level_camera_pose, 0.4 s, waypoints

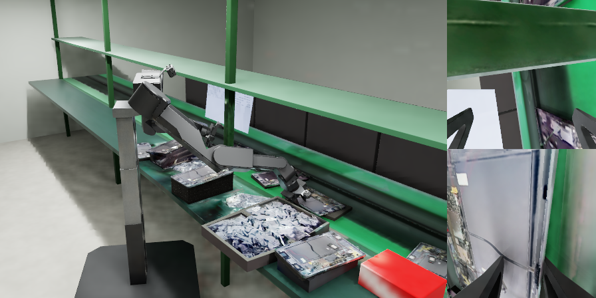R 343 819 1558, 45 87 19, -74 48 -46, 39. L 2 672 2003, 91 39 13, -38 92 -8, 99. Camera 842, 0 34 94, 100 0 0
R586705639545587519426548454039 L501668751591539513462592492099

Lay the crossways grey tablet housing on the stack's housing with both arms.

R584700639555580525432560457013
